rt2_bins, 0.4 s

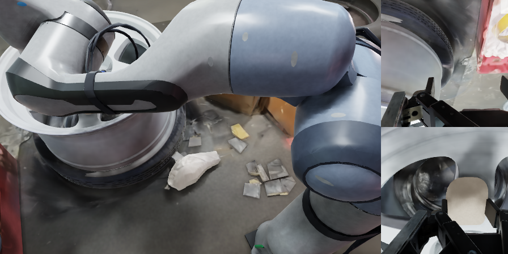R 479 94 388, 22 -7 -97, 18 98 -3, 54. L 352 356 402, 49 0 -87, 2 100 2, 88. Camera -2 3 884, 51 -20 -84, -38 -93 0

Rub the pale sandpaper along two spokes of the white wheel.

0 138 127 128 129 134 127 216 128 128 128 128 128 128 0
